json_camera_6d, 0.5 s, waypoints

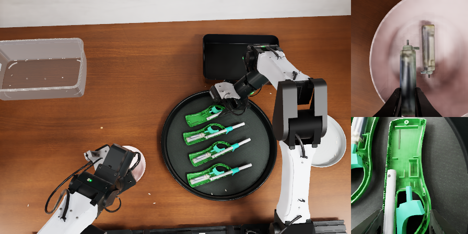R 142 -27 953, -61 54 58, -38 -84 38, 42. L -160 176 833, -1 9 100, 87 -49 6, 13. Camera 897, 0 -37 -93
{"right": {"position": [0.142, -0.027, 0.953], "rotation": [-0.699, -0.009, -0.715, -0.381, -0.842, 0.383], "gripper": 0.042}, "left": {"position": [-0.160, 0.176, 0.833], "rotation": [-0.489, -0.869, 0.075, 0.872, -0.486, 0.056], "gripper": 0.013}}

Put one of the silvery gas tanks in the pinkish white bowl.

{"right": {"position": [0.142, -0.027, 0.953], "rotation": [-0.699, -0.010, -0.715, -0.381, -0.841, 0.383], "gripper": 0.039}, "left": {"position": [-0.157, 0.166, 0.850], "rotation": [-0.528, -0.841, 0.119, 0.841, -0.498, 0.211], "gripper": 0.000}}
